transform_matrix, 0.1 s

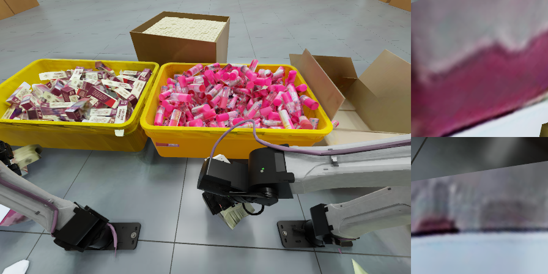R 98 -44 86, 32 18 -93, 52 -86 1, 79. L 214 702 42, 11 22 -97, 73 64 23, 59. Camera -87 13 566, 64 -1 -77, -1 -100 0
right matrix: 0.796 0.517 0.315 0.098 0.484 -0.856 0.181 -0.044 0.363 0.008 -0.932 0.086; gripper: 0.079
left matrix: -0.670 0.734 0.114 0.214 0.737 0.638 0.224 0.702 0.092 0.234 -0.968 0.042; gripper: 0.059

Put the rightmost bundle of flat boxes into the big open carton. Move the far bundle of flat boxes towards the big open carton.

right matrix: 0.808 0.483 0.337 0.117 0.438 -0.875 0.206 -0.082 0.394 -0.019 -0.919 0.150; gripper: 0.038
left matrix: -0.673 0.727 0.138 0.200 0.730 0.624 0.278 0.690 0.116 0.288 -0.951 0.114; gripper: 0.021
